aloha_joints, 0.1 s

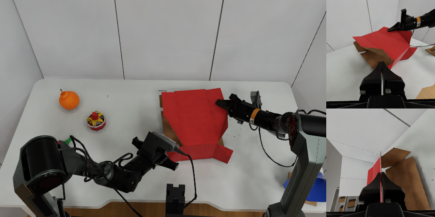R joints -9 112 -50 -71 -60 105, 436 -188 159, 62 74 -27, 4 -37 -93, 3. L joints -63 96 -29 -43 -44 21, 259 7 167, 76 -52 -39, -57 -82 -2, 0. Camera -235 9 980, 62 1 -79, 2 -100 0
[-1.099, 1.676, -0.502, -0.747, -0.769, 0.375, 0.00, -0.165, 1.953, -0.881, -1.241, -1.047, 1.839, 0.03]

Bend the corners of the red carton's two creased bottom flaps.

[-1.106, 1.672, -0.514, -0.730, -0.788, 0.356, 0.00, -0.165, 1.953, -0.881, -1.241, -1.047, 1.839, 0.00]
